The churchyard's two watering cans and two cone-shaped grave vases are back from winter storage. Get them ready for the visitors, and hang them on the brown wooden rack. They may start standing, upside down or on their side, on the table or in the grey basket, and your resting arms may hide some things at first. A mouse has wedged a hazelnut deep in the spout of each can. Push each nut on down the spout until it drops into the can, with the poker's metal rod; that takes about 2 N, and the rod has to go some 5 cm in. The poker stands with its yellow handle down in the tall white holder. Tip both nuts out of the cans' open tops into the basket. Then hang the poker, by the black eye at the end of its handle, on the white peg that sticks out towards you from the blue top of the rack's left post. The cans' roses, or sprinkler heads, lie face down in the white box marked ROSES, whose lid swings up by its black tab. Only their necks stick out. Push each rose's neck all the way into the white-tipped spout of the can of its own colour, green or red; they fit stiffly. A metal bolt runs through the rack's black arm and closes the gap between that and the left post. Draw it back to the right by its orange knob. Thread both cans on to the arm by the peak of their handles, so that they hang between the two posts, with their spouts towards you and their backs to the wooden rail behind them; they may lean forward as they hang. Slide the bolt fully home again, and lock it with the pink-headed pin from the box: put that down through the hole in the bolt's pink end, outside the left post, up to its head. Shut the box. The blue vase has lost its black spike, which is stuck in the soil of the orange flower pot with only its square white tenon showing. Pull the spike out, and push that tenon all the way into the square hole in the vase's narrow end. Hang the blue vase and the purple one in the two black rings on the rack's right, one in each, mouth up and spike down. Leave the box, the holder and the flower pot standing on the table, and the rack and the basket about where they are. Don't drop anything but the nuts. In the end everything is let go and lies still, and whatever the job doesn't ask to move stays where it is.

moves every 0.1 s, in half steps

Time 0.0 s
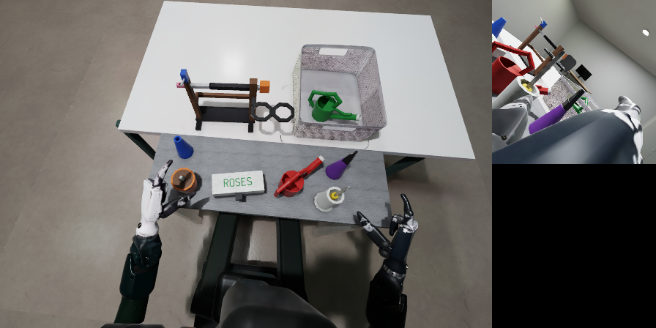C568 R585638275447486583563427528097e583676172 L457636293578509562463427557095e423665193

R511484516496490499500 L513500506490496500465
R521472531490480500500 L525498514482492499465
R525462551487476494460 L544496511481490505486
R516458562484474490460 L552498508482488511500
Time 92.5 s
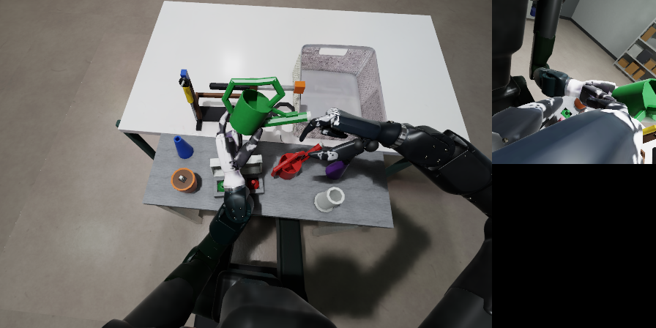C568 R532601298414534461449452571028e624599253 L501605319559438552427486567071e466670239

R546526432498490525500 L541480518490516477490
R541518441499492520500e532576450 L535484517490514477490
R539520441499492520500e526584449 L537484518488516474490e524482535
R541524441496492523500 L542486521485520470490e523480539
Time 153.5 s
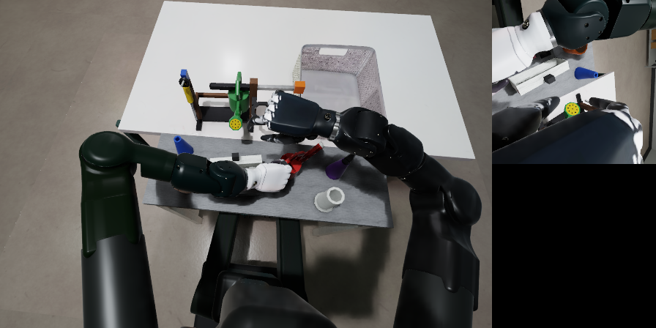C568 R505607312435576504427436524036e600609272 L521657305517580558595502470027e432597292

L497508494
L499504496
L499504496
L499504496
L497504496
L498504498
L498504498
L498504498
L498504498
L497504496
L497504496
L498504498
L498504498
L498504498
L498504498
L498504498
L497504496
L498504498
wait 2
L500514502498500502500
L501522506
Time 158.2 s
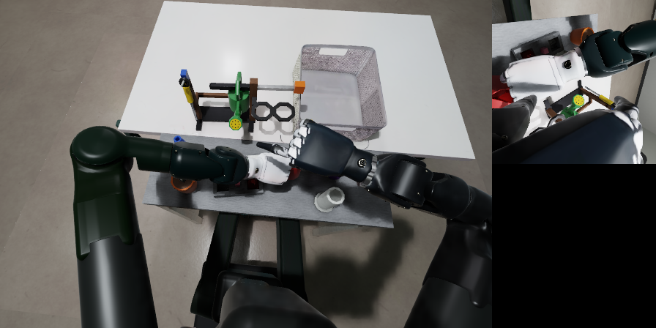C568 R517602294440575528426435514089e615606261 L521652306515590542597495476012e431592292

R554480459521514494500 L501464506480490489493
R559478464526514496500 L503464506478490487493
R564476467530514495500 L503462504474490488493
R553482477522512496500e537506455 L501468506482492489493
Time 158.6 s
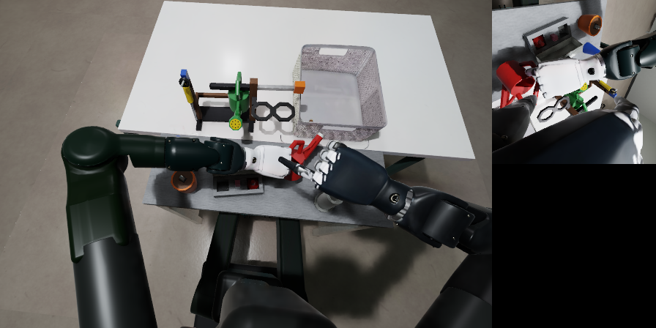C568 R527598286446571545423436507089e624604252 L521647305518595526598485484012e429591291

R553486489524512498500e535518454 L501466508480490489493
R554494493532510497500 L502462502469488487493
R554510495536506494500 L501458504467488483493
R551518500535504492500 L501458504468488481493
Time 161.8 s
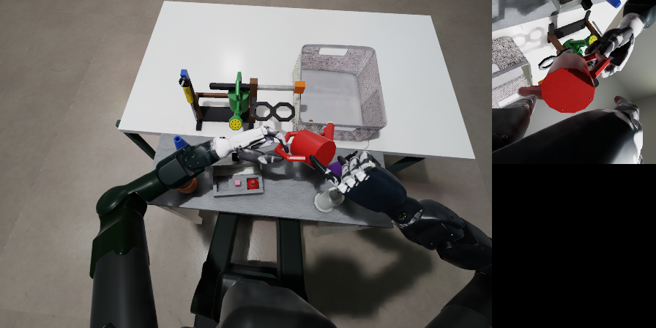C568 R542603293452540578420443480090e633621234 L521613300582502443551451571012e421635274

L498492500
L500492500
L498492500
L500492500
L500492500
L498492500
L498492500
L498492500
L500492500
L500492500
L500494500
L500494500
L500494500
L500494500
L500494500
L500494500
L500496500
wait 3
R497506507498504502500
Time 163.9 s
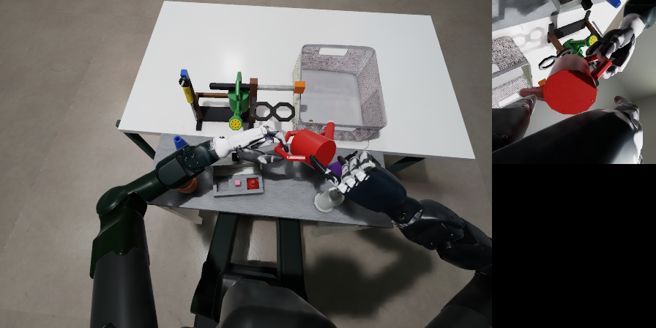C568 R542603293452540579420443480090e633621235 L521612300582502443550450571012e421635274

R494512513497506505500
R492512513497506507500
R496506511497504507500
R498500512499504506500
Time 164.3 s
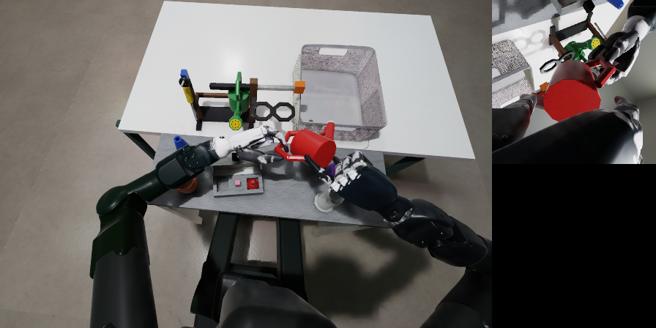C568 R541606295453541578420443482090e631624236 L521612300582502443550450571012e421635274

R496498515499504506500
R495498517499504506500
R495496519
R498494514
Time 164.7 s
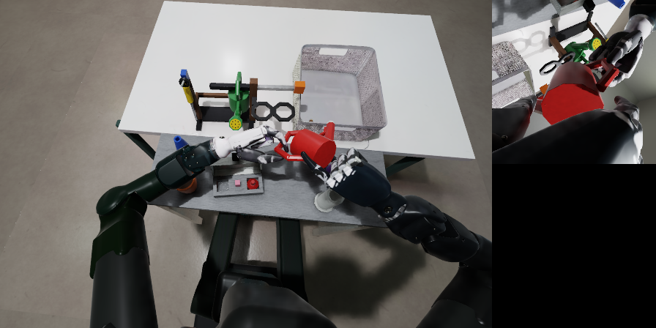C568 R539608297453541578420442483090e629626238 L521612300582502443550450571012e421635274

R502492510501502504460
R503492506503502504460
R503492506501504504460
R502492502501502504460
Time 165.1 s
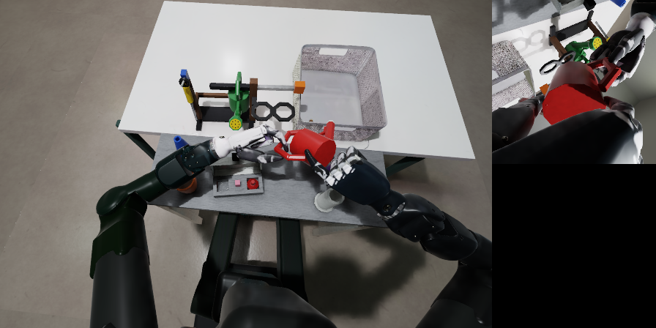C568 R539608298454541578420442483069e629626239 L521612300582502443550450571012e421635274

R503492504501502504460
R503492504501502504460
R503492504
R503492504
R502492502
R502492502
R503492504
R503492504
R502492502
R503492504
R503492504
R502492502
R502492502
R503492504
R503492504
R503492504
R502492502
R502492502
R503492504
R503492504
R503492504
R503492504
R502492502
R502492502
R503492504
R503492504
R502492502
R502492502 L500500500500500500528
R503492504 L500500500500500500528
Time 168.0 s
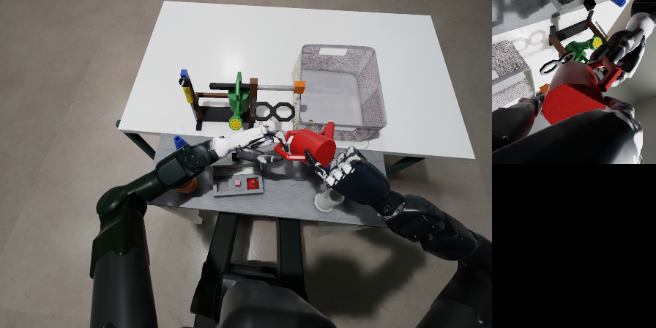C568 R539608298454541578420442483069e629626239 L521612300582502443550450571019e421635274

R503492504 L500500500500500500516
R503490504 L498500500500500500505
R503490504
R503490504
R502490502
R503490504 L487500510
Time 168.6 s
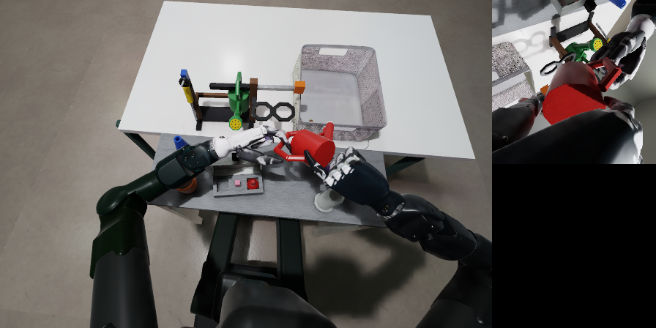C568 R539608298454542578420442483069e629626239 L521612299582502442551450570027e421635274

R503490504 L477500518
R503490504 L477500520e502520488
R503490504 L479498518e508528485
R503490504 L482500515
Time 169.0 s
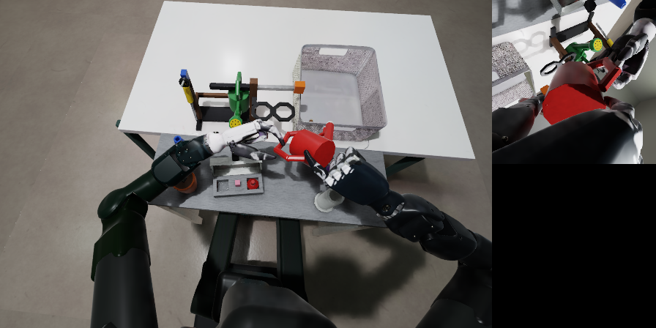C568 R539608298454542578420442483069e629626239 L517610302581503442551449569027e421637273

R503490504 L484506515
R502490502 L484504515
R502490502 L486500510e512526488
R502492502 L484500511e516532485
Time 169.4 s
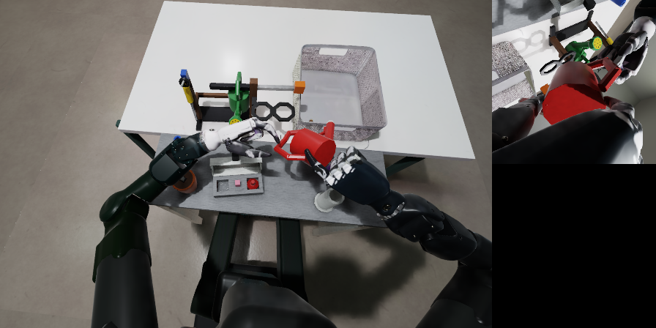C568 R539608298454541578421441484069e629626239 L514611304581503442552449569027e422639272

R502494502 L486500512
R502494502 L493504509
R502494502 L497502507
R502494502
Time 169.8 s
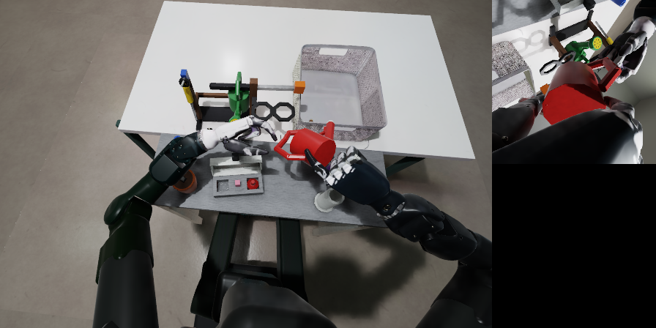C568 R539608298454541579421441484069e629626239 L513611305582502442551450570027e422641271

R502494500
R502494502
R502496502
R500496500
R502496500
R502496500
R502496502
R502496502
R500496500
R500496500
R502496500
R502496502
R502496502
hold
R500496500
R500496500
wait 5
L482502511490494502500
L463506524482488503500
L445512537476480504509
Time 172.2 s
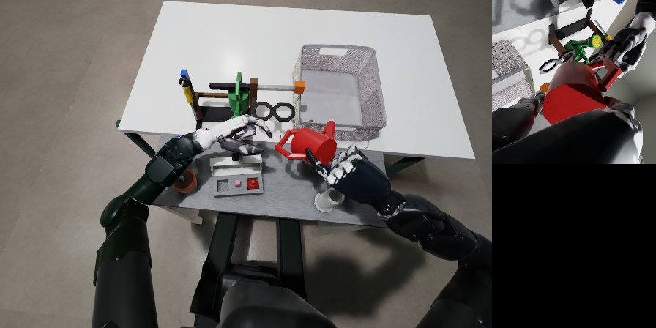C568 R540607298454540579421441484069e629626239 L511612307583499444549454574027e421641269

L436514545472474505509e461510462
L453512532480482503507e475512470
L452512530482480501500
L448514539478476504500
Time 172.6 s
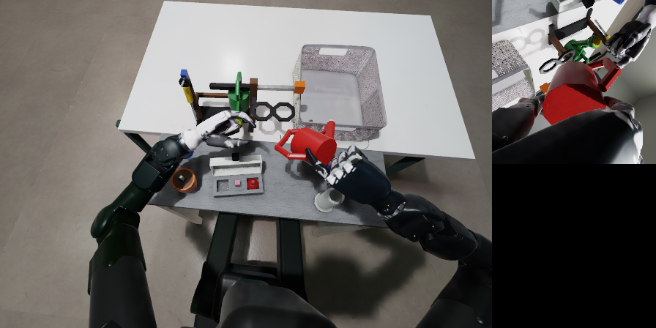C568 R540607298454540579421441484069e629626239 L500614315591492459537469588033e414642263

L453512534482480503500
L451512534485478505500
L448512541481474505500
L457510531485478505500
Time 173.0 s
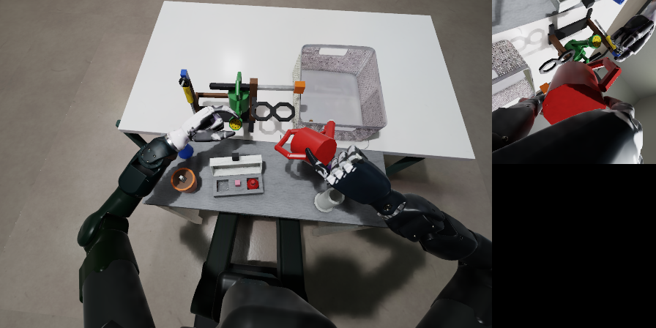C568 R540607298454540579421441484069e629626239 L491616322596491474524482595034e409641259

L455510532487478504500
L448512539483472505500
L457512533487478504500
L457512531490476504500
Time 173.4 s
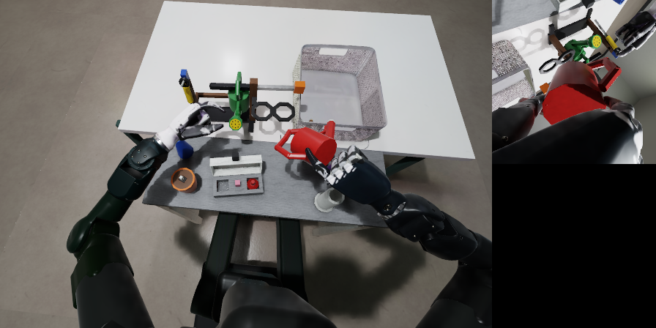C568 R540607298454540579421441484069e629626239 L484618328599491488511490599034e405639257

L450516541487470504500e470472489
L459514531488478504500e468466493
L457518531491478510500
L450518541489470508500
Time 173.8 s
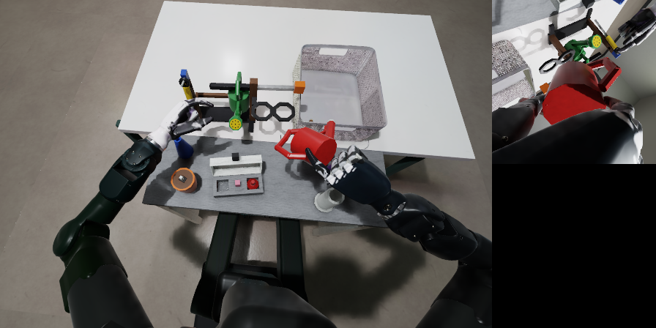C568 R540607298454540579421441484069e629626239 L475622336599494509491499600034e400635255

L459516531491476506500
L458518529493476505500e479472497
L449526537493470505500e478468500
L457524531493476507500
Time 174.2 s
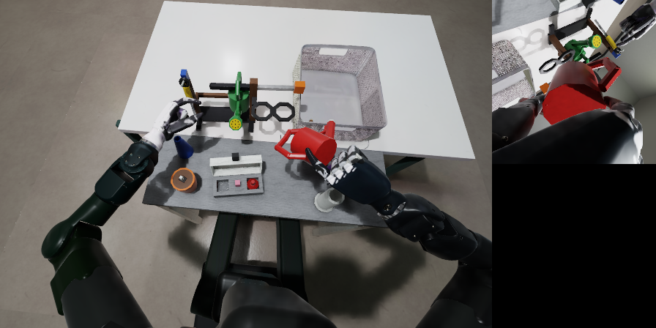C568 R540607298454540579421441484069e629626239 L467626341597497525475505597034e398632254

L459520531495478507500
L453526536495472507500
L457528531495474505500e493480507
L460532531497476505500e493480509
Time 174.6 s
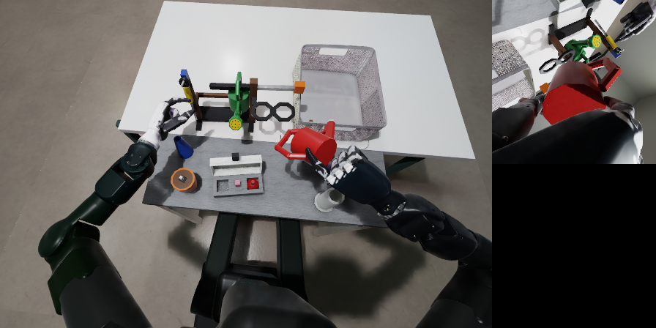C568 R540607298454540579421441484069e629626239 L459631348591501541459508591034e397631254

L457532531497474509500
L459524531499474506500
L470522525499480504500
L479524522499484504500e504492513
